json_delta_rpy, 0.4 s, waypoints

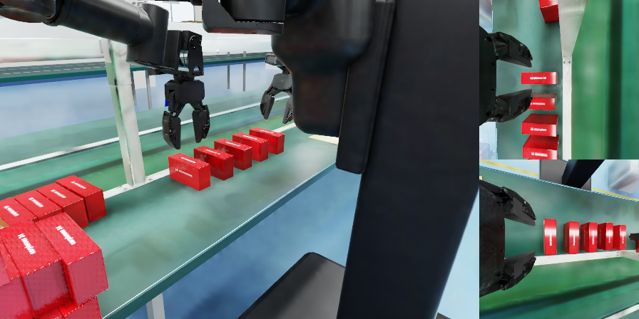R 312 -298 90, 1 40 -92, 100 0 1, 69. L 305 100 110, -1 0 -100, 0 -100 0, 59. Camera -286 584 375, 60 -70 -38, -76 -65 1

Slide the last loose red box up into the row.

{"right": {"position": {"x": -4.5, "y": 1.1, "z": -65.8}, "rotation": {"roll": 0.1, "pitch": 0.8, "yaw": -0.1}, "grip": 0.85}, "left": {"position": {"x": 1.5, "y": 0.2, "z": 0.0}, "rotation": {"roll": -0.1, "pitch": -0.1, "yaw": 0.0}, "grip": 1.00}}
